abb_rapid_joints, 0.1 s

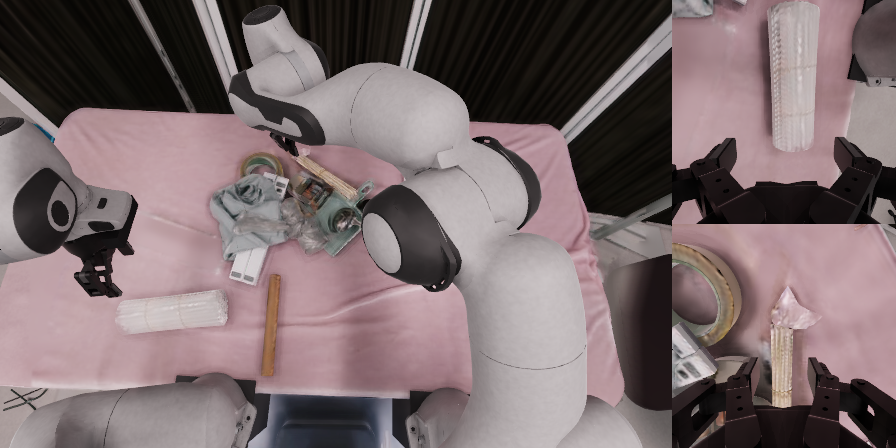R joints 20 50 17 -71 -17 109 -56, 609 112 88, -12 -15 -98, 78 -63 0, 44. L joints 10 -26 21 -159 16 117 53, 240 412 175, -29 -5 -96, -94 -16 29, 85. Camera 89 4 855, 38 1 -93, 6 -100 1
T_ROB_R: MoveAbsJ [20.4,50.4,16.7,-71.3,-17.0,109.2,-56.5], vmax, fine, tool0;
T_ROB_R: g_MoveTo 43.9;
T_ROB_L: MoveAbsJ [9.7,-25.9,21.4,-159.0,16.2,117.2,53.5], vmax, fine, tool0;
T_ROB_L: g_MoveTo 84.7;

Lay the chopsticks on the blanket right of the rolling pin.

T_ROB_R: MoveAbsJ [20.4,50.0,16.7,-71.9,-17.0,109.5,-56.2], vmax, fine, tool0;
T_ROB_R: g_MoveTo 43.7;
T_ROB_L: g_MoveTo 84.8;
